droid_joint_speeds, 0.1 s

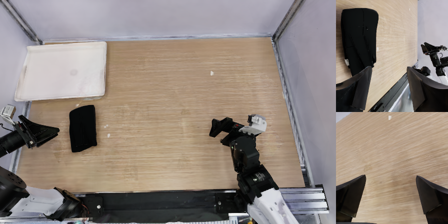R joints 19 34 14 -2 20 34, 263 -255 119, 94 -3 -35, -18 -90 -40, 93. L joints 49 95 60 -72 68 40, 251 365 147, 64 -68 -35, -5 -49 87, 64. Camera -2 -43 918, 38 0 -93, -3 -100 -1

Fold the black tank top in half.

[0.00, 0.00, 0.00, 0.00, 0.00, 0.00, 0.00, 0.00, 0.00, -0.02, 0.02, 0.00, 0.00, 0.30]
